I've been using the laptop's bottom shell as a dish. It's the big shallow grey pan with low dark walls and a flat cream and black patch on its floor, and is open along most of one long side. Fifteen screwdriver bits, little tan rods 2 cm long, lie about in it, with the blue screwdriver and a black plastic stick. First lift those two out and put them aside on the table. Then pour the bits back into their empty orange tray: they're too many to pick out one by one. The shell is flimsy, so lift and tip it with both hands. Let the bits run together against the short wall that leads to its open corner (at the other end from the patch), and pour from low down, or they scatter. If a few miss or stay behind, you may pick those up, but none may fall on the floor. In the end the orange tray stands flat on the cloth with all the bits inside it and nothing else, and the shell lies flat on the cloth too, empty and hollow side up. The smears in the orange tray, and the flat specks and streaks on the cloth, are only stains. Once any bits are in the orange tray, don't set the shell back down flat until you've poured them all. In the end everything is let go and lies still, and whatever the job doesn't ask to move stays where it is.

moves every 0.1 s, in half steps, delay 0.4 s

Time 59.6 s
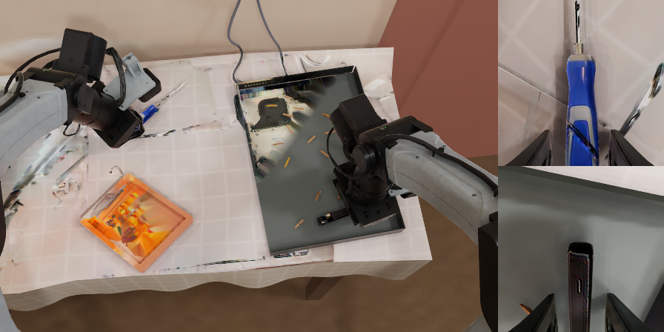C568 R550716314500600496539496408024 L452715352528593526570499428039

R502498502502500500488
R500466502502494500490
R500434502502490500490
R499404504502484500490
R497384505504480501490
R471400500502470500490
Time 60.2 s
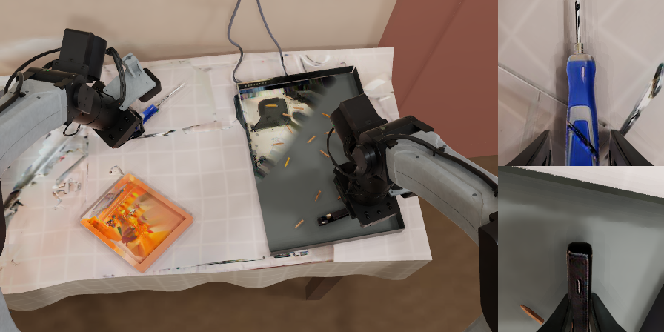C568 R550716314500600496539496408013 L452715352528593526570499428039

R449426489497462497490
R459458483495470497490
R444482483493466496490
R438500486493466496490
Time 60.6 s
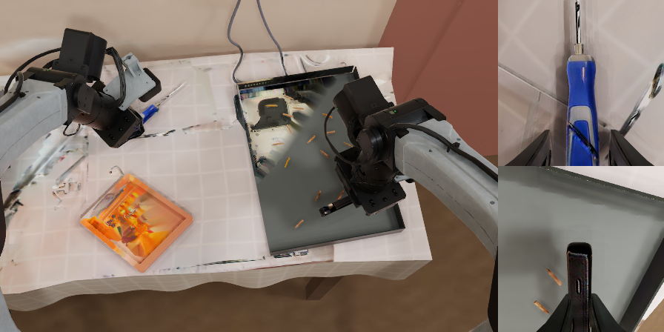C568 R548704317499600499545499411013 L452715352528592526570499428039

R438502494495468497490
R425500497498466500490
R420496499498464500490
R430496501500468500490
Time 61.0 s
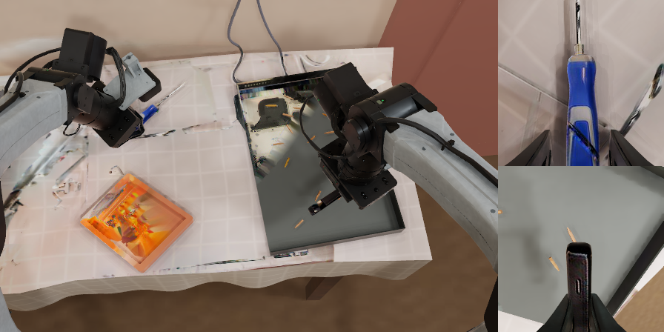C568 R541697316500600499559499420013 L452715352528592526570499428039

R425498497500466500490
R423498497498464500490
R429496498498468500490
R422498499498466500490
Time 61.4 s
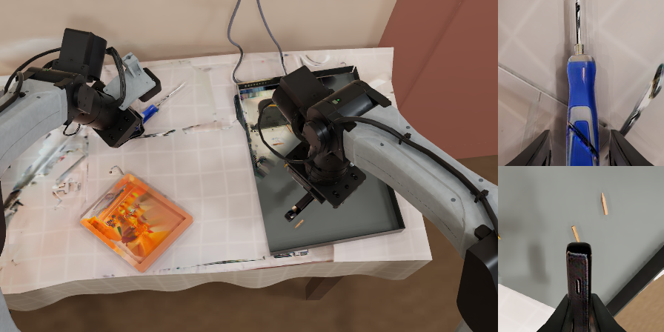C568 R529699317501600497573498432013 L452715352528592526570499428039

R424500493498464498490
R431500495498468498490
R428506492498464498490
R426508494497460497490
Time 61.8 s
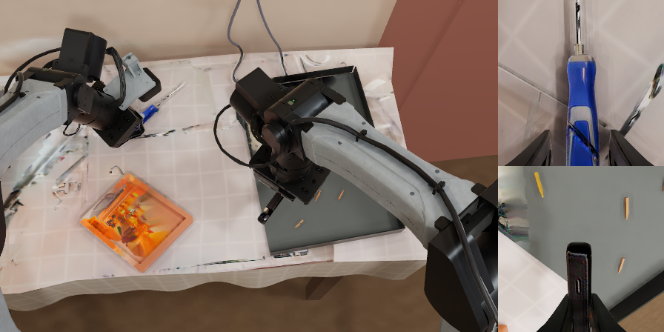C568 R517699317501600498584498445013 L452715352528592526570499428039

R437508496498466498490
R454530494498470498490
R474544488497474497490
R479552493498476498490
